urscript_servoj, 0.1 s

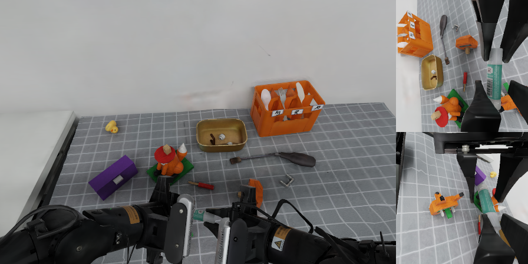R joints 75 80 -29 47 -22 -79, 164 29 189, 48 70 -53, 82 -15 55, 18. L joints -43 61 -26 -26 17 84, 177 78 182, 38 -57 -73, -82 16 -55, 38. Camera 11 42 616, 66 2 -75, -1 -100 -3
servoj([1.3113, 1.3966, -0.5011, 0.8213, -0.3790, -1.3703]) # right
rq_move(208) # right
servoj([-0.7548, 1.0690, -0.4600, -0.4568, 0.2986, 1.4620]) # left
rq_move(158) # left

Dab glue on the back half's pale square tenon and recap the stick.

servoj([1.3119, 1.3931, -0.5122, 0.8412, -0.3626, -1.4000]) # right
rq_move(255) # right
servoj([-0.7409, 1.0618, -0.4607, -0.4420, 0.3129, 1.4481]) # left
rq_move(153) # left
